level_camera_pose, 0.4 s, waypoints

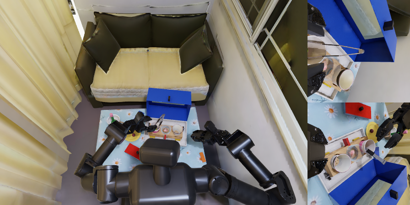R 269 1144 487, -61 70 38, 54 1 84, 0. L 5 1204 610, 72 53 43, 54 -4 -84, 53. Camera 1392, 1 84 55, 100 -1 0
R567786372439570538554501584000 L501801402572553543554496416053

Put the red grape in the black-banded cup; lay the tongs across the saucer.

L503801403573554542552496415054
